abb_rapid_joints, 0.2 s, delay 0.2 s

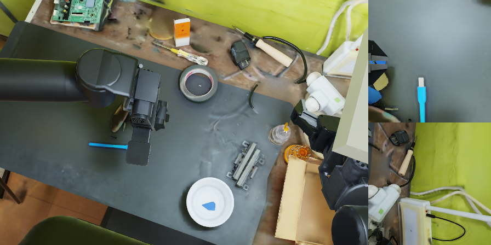R joints -1 -14 -5 -140 -32 82 -13, 463 -219 225, 80 13 -59, 15 -99 -1, 107. L joints -58 46 -89 -106 -36 -12 -74, 337 131 56, 0 0 -100, -24 97 0, 5. Camera 157 -23 873, 25 10 -96, 36 -93 0
T_ROB_R: MoveAbsJ [-1.3,-13.6,-5.2,-140.2,-32.2,81.9,-12.9], vmax, fine, tool0;
T_ROB_R: g_MoveTo 106.6;
T_ROB_L: MoveAbsJ [-58.2,46.4,-89.3,-106.1,-35.6,-11.7,-74.0], vmax, fine, tool0;
T_ROB_L: g_MoveTo 4.9;

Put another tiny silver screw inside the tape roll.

T_ROB_L: MoveAbsJ [-59.0,36.1,-84.1,-89.2,-35.5,-13.8,-74.5], vmax, fine, tool0;
T_ROB_L: g_MoveTo 0.0;
